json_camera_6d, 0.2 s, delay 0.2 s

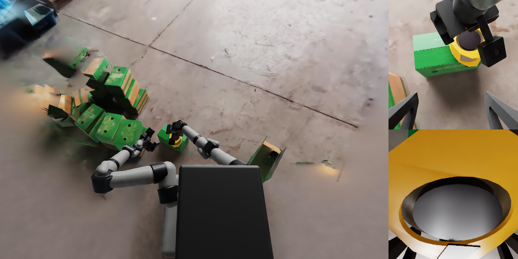R -132 23 1463, 7 24 97, -98 -16 11, 79. L -265 72 1294, 46 -14 88, 76 57 -31, 72. Camera 1484, -1 -47 -88
{"right": {"position": [-0.132, 0.023, 1.463], "rotation": [-0.182, 0.958, -0.221, -0.981, -0.160, 0.113], "gripper": 0.079}, "left": {"position": [-0.265, 0.072, 1.294], "rotation": [0.461, -0.808, -0.366, 0.759, 0.573, -0.308], "gripper": 0.072}}

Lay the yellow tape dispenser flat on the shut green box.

{"right": {"position": [-0.138, 0.024, 1.468], "rotation": [-0.175, 0.960, -0.218, -0.983, -0.157, 0.099], "gripper": 0.039}, "left": {"position": [-0.265, 0.072, 1.294], "rotation": [0.460, -0.809, -0.366, 0.759, 0.572, -0.309], "gripper": 0.072}}
